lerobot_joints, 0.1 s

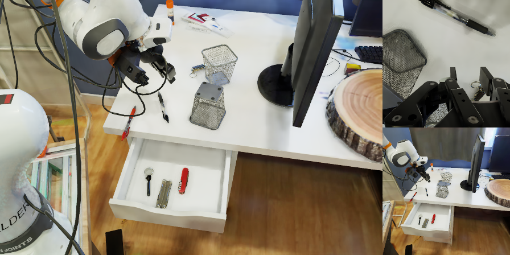R joints 99 34 -36 -136 46 178 -3, 361 427 104, 37 12 -92, -45 89 -6, 36. Camera 251 -308 745, 16 62 -77, 97 -25 0
{"j1.pos": 98.6, "j2.pos": 33.9, "j3.pos": -36.3, "j4.pos": -135.7, "j5.pos": 46.4, "j6.pos": 178.2, "j7.pos": -3.0, "grip.pos": 41}

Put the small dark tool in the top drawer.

{"j1.pos": 104.5, "j2.pos": 52.3, "j3.pos": -44.9, "j4.pos": -117.0, "j5.pos": 46.4, "j6.pos": 170.1, "j7.pos": 17.4, "grip.pos": 41}
